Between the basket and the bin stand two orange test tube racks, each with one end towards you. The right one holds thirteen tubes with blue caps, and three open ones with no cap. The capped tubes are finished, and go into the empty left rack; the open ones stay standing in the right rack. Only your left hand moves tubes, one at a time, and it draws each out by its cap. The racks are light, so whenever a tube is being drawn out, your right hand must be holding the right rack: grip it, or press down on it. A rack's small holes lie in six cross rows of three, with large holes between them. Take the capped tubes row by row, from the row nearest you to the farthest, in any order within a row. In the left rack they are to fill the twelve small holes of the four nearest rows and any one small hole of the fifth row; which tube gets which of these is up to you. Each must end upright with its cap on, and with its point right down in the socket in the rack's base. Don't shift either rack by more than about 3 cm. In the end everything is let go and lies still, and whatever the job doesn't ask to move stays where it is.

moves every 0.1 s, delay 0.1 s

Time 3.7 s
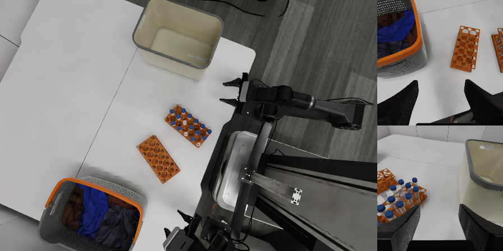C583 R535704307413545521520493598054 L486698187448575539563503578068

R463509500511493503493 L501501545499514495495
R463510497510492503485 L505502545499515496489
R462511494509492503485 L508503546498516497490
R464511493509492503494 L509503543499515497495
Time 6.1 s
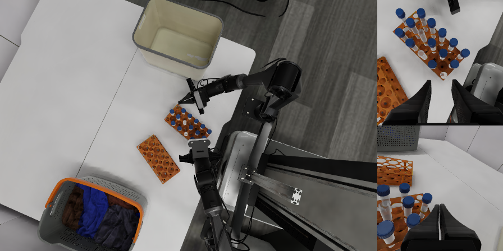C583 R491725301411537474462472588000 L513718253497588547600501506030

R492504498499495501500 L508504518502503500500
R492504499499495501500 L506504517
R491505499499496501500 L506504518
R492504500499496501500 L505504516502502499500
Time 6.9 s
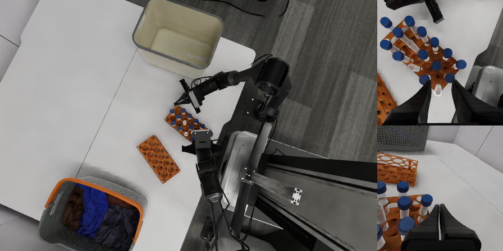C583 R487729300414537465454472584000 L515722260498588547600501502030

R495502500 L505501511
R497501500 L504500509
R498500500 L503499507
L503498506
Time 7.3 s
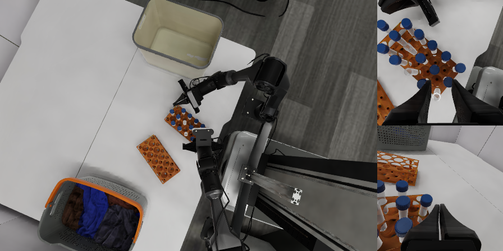C583 R486730300415537463452472583000 L516723262499588547600501501030

L503497505
L503497505
L502498504
L501499503
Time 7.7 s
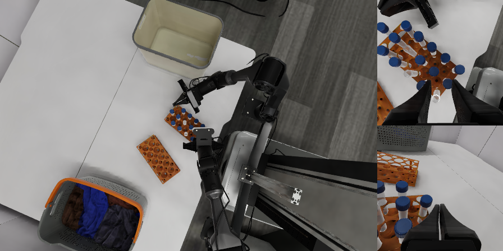C583 R485730300415536463452473583000 L516722263499588548600501501030

hold
hold
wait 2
R506514501501499500500
R511527501502499499500
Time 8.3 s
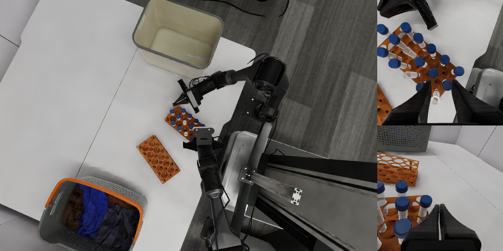C583 R485730300415536462452473583000 L517722264499588548600501501030

R513530501503499499500
R510528500 L505509499500501500500
R505524500 L510516499499502500500
R503517500 L509516498
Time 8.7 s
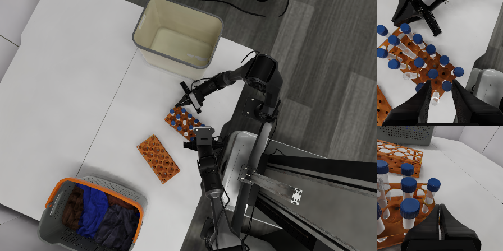C583 R488739300416538462450472582000 L518724264499587549600501500030

R505514501501501498500 L507519497499502499500
R507513501502501496500 L503518497
R507513502502501494500 L502517497
R508514502503501494500 L501516497
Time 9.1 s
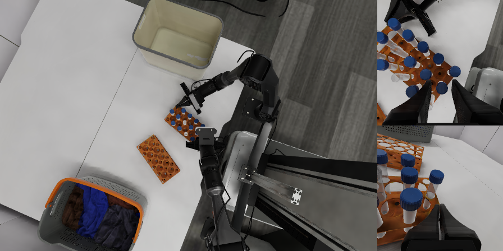C583 R488742300416538462450471582000 L520728264501587549600500498030

R508514502503501494500 L501511497
R507514502503501494500 L501510497
R507514502502501494500 L501510497
R508514502502501494500 L500512497
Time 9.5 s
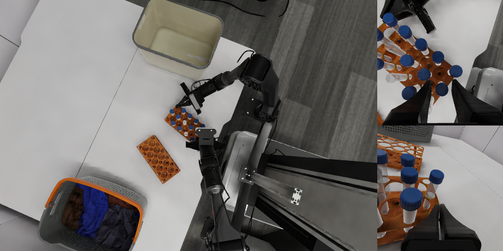C583 R488742300416538462450471582000 L520731264501587549600500498030

R508514502502501494500 L500513496
R507514502503501494500 L500511496
R507513502502501494500 L500507496
R507512501502501495500 L500505497
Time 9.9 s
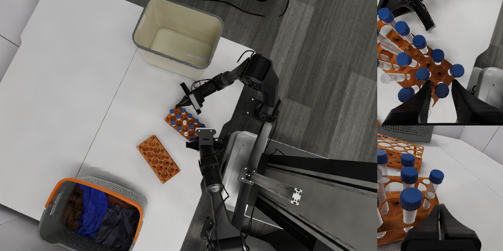C583 R488742300416538462450471582000 L520734264501587549600500498030

R507512501502501495500 L500504497
R507512501501501495500 L500504496
R507511501501501495500 L500504496
R507511501501501495500 L500503497
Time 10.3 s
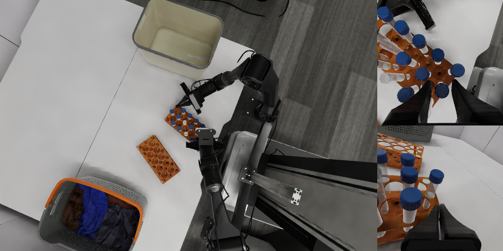C583 R488742300416538462450471582000 L520734264501587549600500498030

R507512501501501495500 L500501498
R505510501501501495500
R505510501501501496500
R505510501501501496500 L500500500500500500482
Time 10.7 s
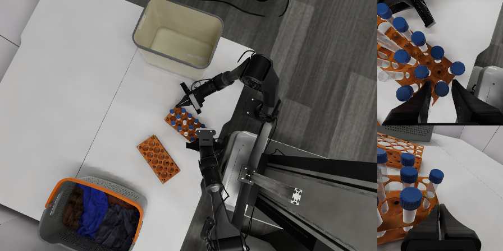C583 R488742300416539462450471581000 L520735263501588548600500498030

R505510501501500496500 L500500500500500500482
R505510501501500496500 L500500500500500500492
R505510501501501496500 L500500500500500500493
R506510501501501495500 L500500500500500500493
R505510501501501496500 L500500500500500500493
R505510501501501496500 L500489500
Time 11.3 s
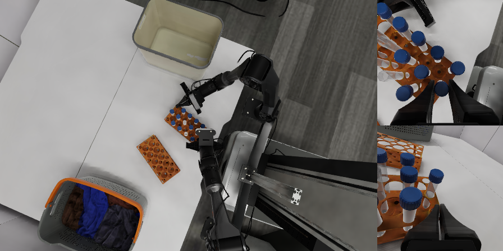C583 R488742300416539462450471581000 L520735263501588548600500498020

R505510500501500496500 L500478500
R505510500501500496500 L500457500
R505510501501501496500 L499439501
R505510500501501496500 L499430500
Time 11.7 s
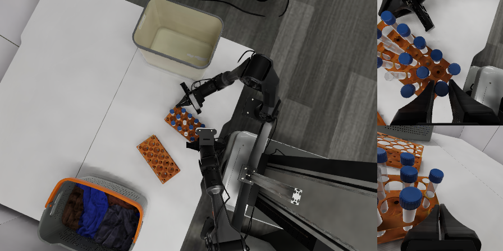C583 R488742300416539462450471581000 L520725264502588548600499497020

R505510500501500496500 L499430498
R505510500501500496500 L486440495499496501490
R505510500501501496500 L474450492498493501490
R505510500500501496500 L462471491498488501490
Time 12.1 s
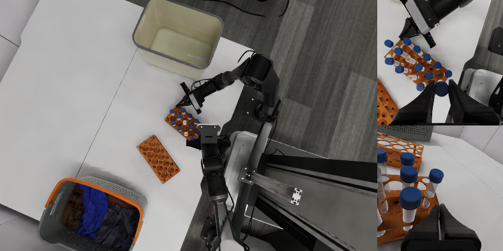C583 R488742300416539462450471581000 L519706265501587549600500498020

R505510500501500496500 L454486490499485500490
R505510500501500496500 L453496490499484500490
R505510500501501496500 L453500491499484500490
R505510500501501496500 L453503492500485501490
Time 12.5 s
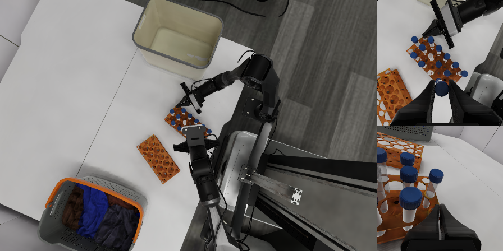C583 R488742300416539462450471581000 L506702262494588548599499513020

R505510500501500496500 L453506492500485501490
R505510500501500496500 L453507493500485501490
R505510500501500496500 L453509494500485501490
R505510500500501496500 L453510495500485501490
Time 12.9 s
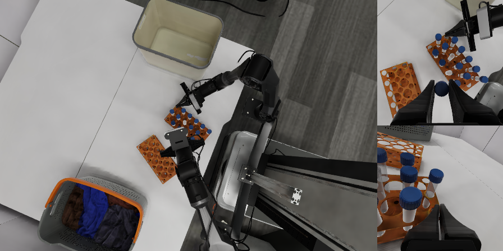C583 R488742300416539463450470581000 L490705259486588545595499531020

R506510500500501496500 L453510495501485501490
R505510500501500496500 L456509496501486501490
R505510500501500496500 L461508496501488501490
R505510500501500496500 L468506497501490501490
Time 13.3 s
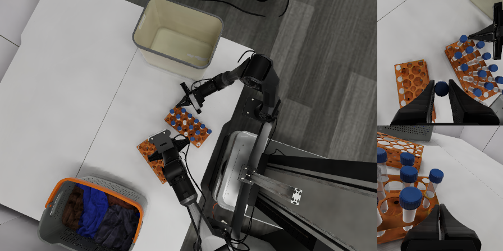C583 R488742300416539463450470581000 L479709258480588543590499543020

R505510500500500496500 L478501499501494502490
R505510500500501496500 L482502499501495502490
R506510500500501495500 L484503500501496502490
R506511500501500496500 L484504499501496502490
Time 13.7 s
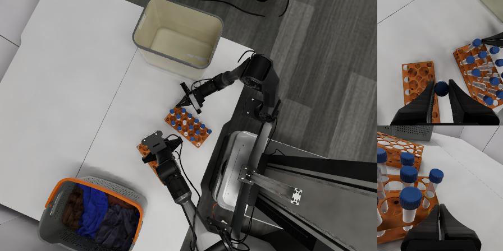C583 R488742300416539463450470581000 L472712257477588541587499549020

R505510500501500496500 L485505498501496501490
R505510500501500496500 L486505498500497501490
R505510500500501496500 L488505498500497501490
R506510500500501496500 L488506498500497501490
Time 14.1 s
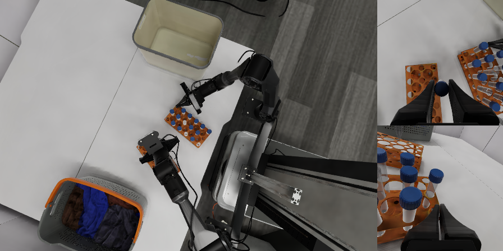C583 R488742300416539463450470581000 L469713257476588541586499551020

R506510500501500496500 L488505498500497501490
R505510500501500496500 L490504498
R505510500501500496500 L493502497
R505510501501501496500 L494500498
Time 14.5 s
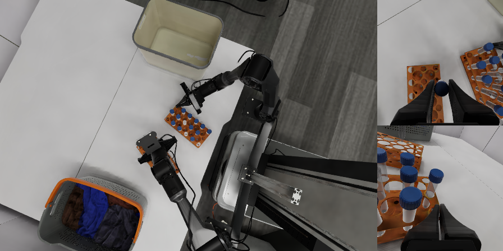C583 R488742300416539463450470581000 L467715257475588541585499552020

R505510501500501496500 L495499498
R505510500501500496500 L495499498
R505510500501500496500 L495499498
R505510500500500496500 L496499499
R505510500500501496500 L497499499
R506510500500501496500
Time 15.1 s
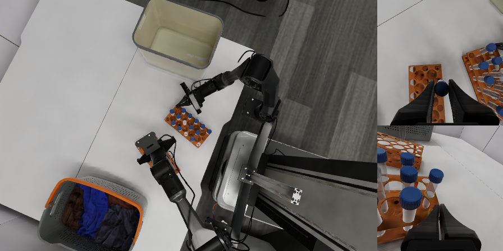C583 R488742300416539463450470581000 L466715257474588540584500554020

R506510500501500496500
R505510500501500496500
R505510500501500496500
R505510501500501496500 L498508500
R505510500500501496500 L496516500
R505510500501500496500 L497527499
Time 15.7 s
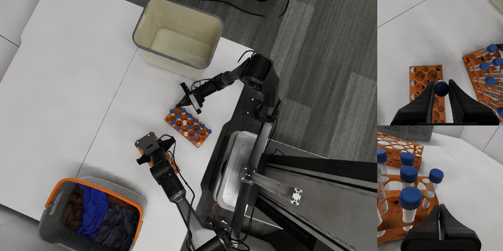C583 R488742300416539463450470581000 L466716257474587541584500554020

R505510500501500496500 L499532499
R505510500500500496500 L501531499
R506511500500501496500 L501524500
R506510500500501496500 L501518500
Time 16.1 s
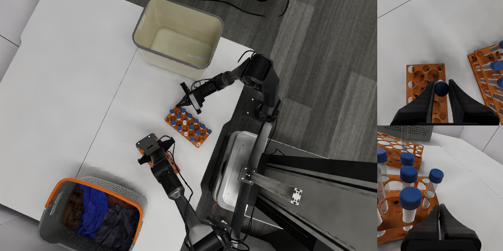C583 R488742300416539463450470581000 L465726256474588540584500555020

R505510500501501496500 L501515500
R505510500501500496500 L502513500
R505510500501500496500 L502512500
R505510500501500496500 L502512500
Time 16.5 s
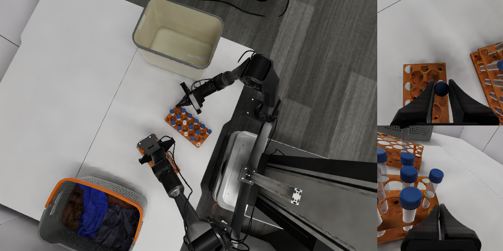C583 R488742300416539463450470581000 L465729256473587540584500555020

R505510500500501496500 L502511499
R505510500500501496500 L502511499
R505510500501500496500 L502509499
R505510500501500496500 L502507500
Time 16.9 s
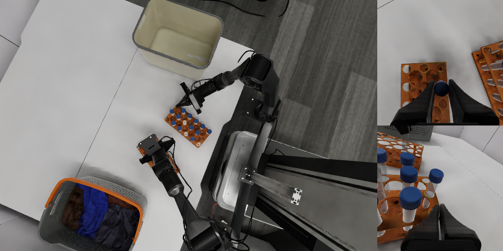C583 R488742300416539463450470581000 L465732256473587540584501554020

R505510500501500496500 L502504500
R506510500500501496500 L502503499
R506510500500501496500 L503502499
R505510500501500496500 L503502499
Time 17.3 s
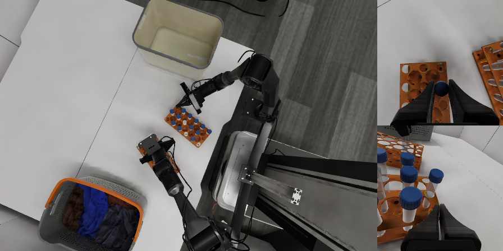C583 R488742300416539463450470581000 L465733256473588540584501554020

R505510500501500496500 L502502500
R505510500501500496500
R505510500500500496500
R505510500500501496500
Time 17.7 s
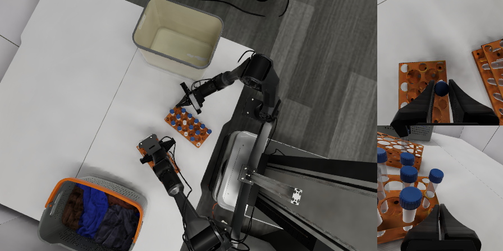C583 R488742300416539463450470581000 L465734256474588540584500554020

R506510500500501496500 L500500500500500500514
R506511500501501496500 L501500500500500500511
R505510500501500496500 L500500500500500500507
R505510500501500496500
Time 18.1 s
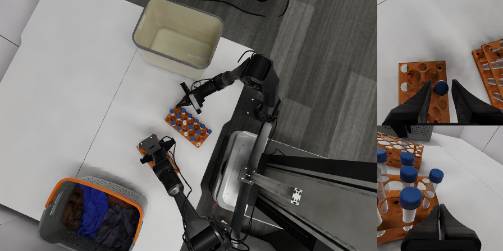C583 R488742300416539463450470581000 L465734256474588540584500554030

R505510500500500496500
R505510500500501496500
R505510500500501496500 L500488500
R505510500501501496500 L500476500
R505510500501500496500 L514472503500503500500
R505510500501500496500 L528472506501506500500
R505510500500500496500 L538476509500508500500
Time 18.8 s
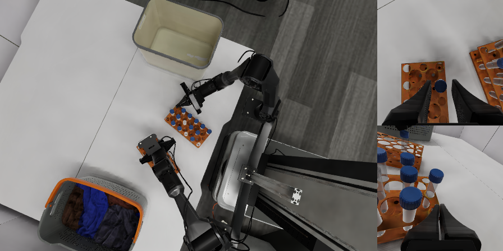C583 R488742300416539463450470581000 L467728257475587541585500552030

R505510500500500496500 L530484507500507500500
R505510500500501496500 L532491505499507500500
R506511500501501495500 L536494505499508500500
R506511500501501496500 L543495507499510500500
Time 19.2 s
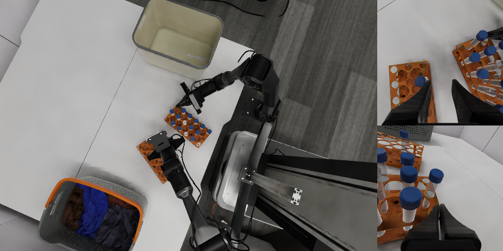C583 R488742300416539463450470581000 L478724260478587544590500544030

R505510500500500496500 L534495506499508500500
R505510500500500496500 L533495506499508500500
R505510500500500496500 L536496506499509500500
R505510500500501496500 L543497507499510500500
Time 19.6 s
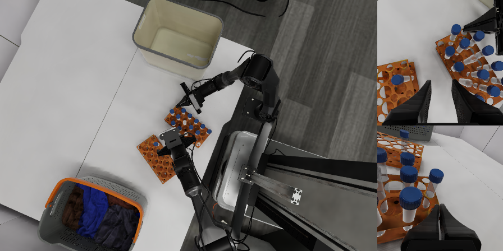C583 R488742300416539463450470581000 L488723263482587545593500537030

R506510500500501496500 L534497505499508500500
R506510500501501496500 L534498505499508500500
R505510500501500496500 L537498506499509500500
R505510500500500496500 L543499508499510500500
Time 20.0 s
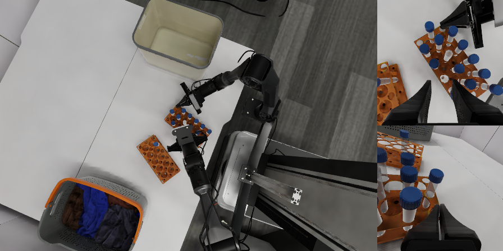C583 R488742300416539463450470581000 L500723265487588547596500527030

R505510501500500496500 L533499505500508500500
R505510500500501496500 L532500505500507500500
R506510500500501496500 L532501505500507501500
R506511500500501496500 L533500507500508501500
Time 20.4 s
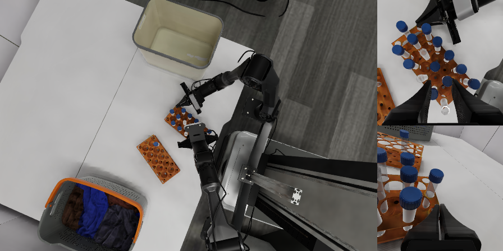C583 R488742300416539463450470581000 L511724267492588547598500517030

R505510500501500496500 L529501507500507500500
R505510500500500496500 L521502506500505501500
R505510500500500496500 L516503505500504501500
R505510500500501496500 L513503505501503501500
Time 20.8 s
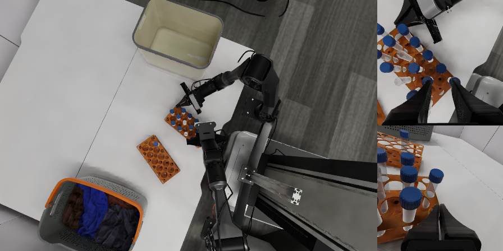C583 R488742300416539463450470581000 L521725269496588547600499509030

R505510501500501496500 L511503505501503501500
R505510500500500496500 L510504504
R505510500500500496500 L509505503
R506510500501500496500 L509506502500502500500
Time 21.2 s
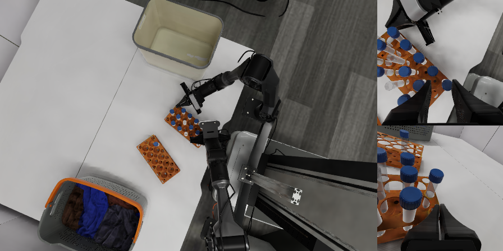C583 R488742300416539463450470581000 L523726270497588548600500507030

R506511500500501495500 L509506502
R506511500500501495500 L507505501
R505510501500501496500 L505503501
R505510500501500496500 L503501501
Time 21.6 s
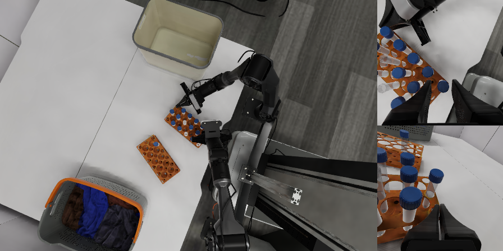C583 R488742300416539463450470581000 L525727271497587548600500506030

R505510500501500496500 L502501500
R505510500500500496500 L502501500
R506510500500501496500 L502501500
R506511500500501495500 L502501500
R505510500500500496500
R505510500501500496500
R505510500501500496500
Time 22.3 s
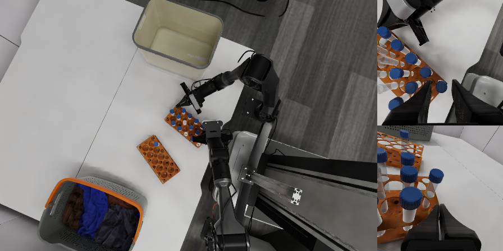C583 R488742300416539463450470581000 L526727271498588548600499506030

R506511500500501496500
R506511500500501495500 L500509500
R505510500500500496500 L500519499
R505510500500500496500 L499523499
R505510500501500496500 L500521500
R506510500500501496500 L500511501
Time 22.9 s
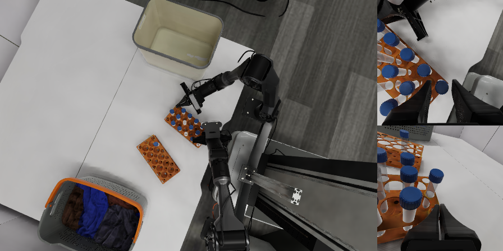C583 R488742300416539463450470581000 L526733270498588548600500506030

R506511500500501496500 L499503501
R505510500500500496500
R505510500501500496500
R505510500500500496500
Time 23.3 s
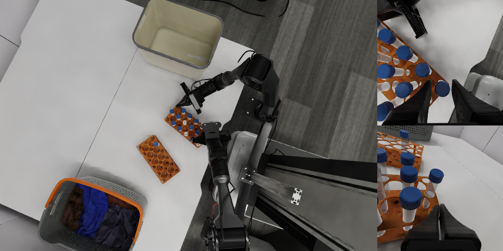C583 R488742300416539463450470581000 L526735270498588548600500506030

R505510500500501496500
R506510500500501495500 L499499500500501501482
R506510500500501496500 L499499500500501500482
R505510500501500496500 L500499500500501500491
R505510500501500496500 L500499500500500500493
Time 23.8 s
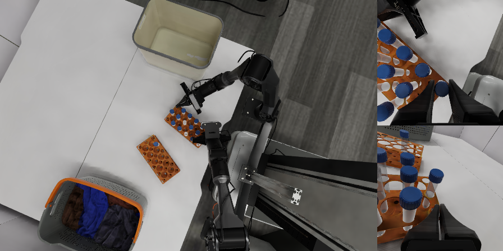C583 R488742300416539463450470581000 L526735270498588548600500505020

R505510500500500496500 L500500500500500500493
R505510500500500496500 L500499500500499500493
R505510500500501496500 L499488500
R506511500500501495500 L499476500
R506511500500501496500 L500454501
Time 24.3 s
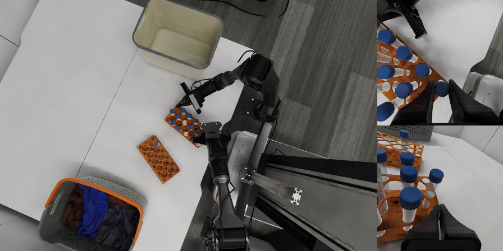C583 R488742300416539463450470581000 L526734270498588548600500505020

R505510500501500496500 L500437501
R505510500501500496500 L500428500
R505510500500500496500 L500427498
R505510500500501496500 L487445491499497500490
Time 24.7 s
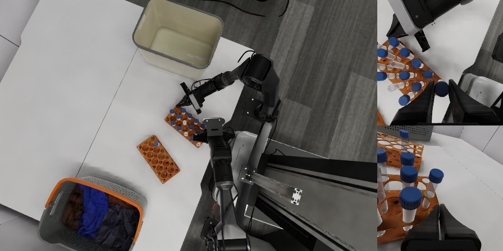C583 R488742300416539463450470581000 L526712272498587549600500505020

R506510500500501496500 L475463485498494500490
R506510500500500496500 L470478484498492500490
R505510500500500496500 L465490484499491500490
R505510500500500496500 L462496484500490501490
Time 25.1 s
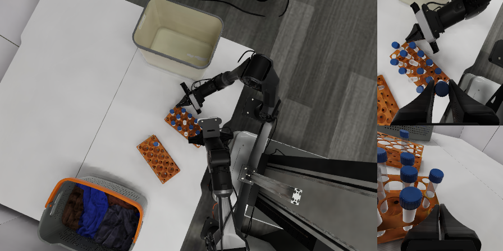C583 R488742300416539463450470581000 L519703269495588548599500511020

R505510501501501496500 L459501482500489501490
R505510500500501496500 L470501487500492501490
R505510500500501496500 L470502489501492500490
R505510500500500496500 L466503488501491501490
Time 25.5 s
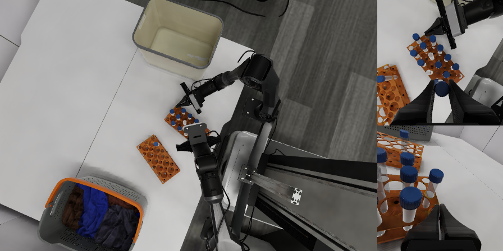C583 R488742300416539463450470581000 L507704263490588546598500522020

R505510500500500496500 L461505486501489501490
R505510500500500496500 L470503489501492501490
R506510500500501496500 L470504489501492501490
R506511500500501496500 L466506487502491501490
